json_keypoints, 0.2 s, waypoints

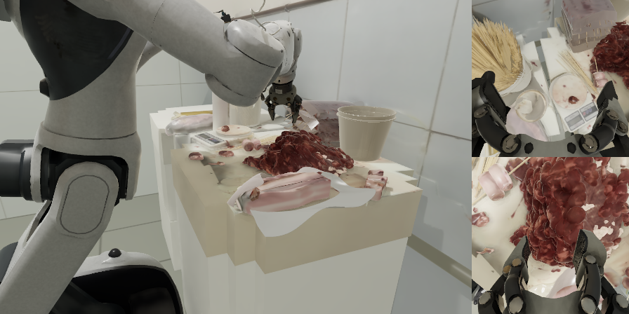R 492 -39 150, 31 36 -88, 78 -63 2, 62. L 461 350 330, 78 -20 -59, -27 -96 -2, 121. Camera 14 -831 355, 35 87 -34, 93 -37 0
{"right": {"points": [454.9, -81.4, 256.2, 459.9, -12.7, 149.7, 524.1, -64.5, 151.2]}, "left": {"points": [367.0, 374.3, 400.2, 442.3, 282.0, 328.4, 479.8, 417.5, 331.3]}}

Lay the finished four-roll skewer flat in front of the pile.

{"right": {"points": [463.8, -107.4, 257.1, 470.3, -39.4, 149.9, 534.0, -93.8, 152.0]}}
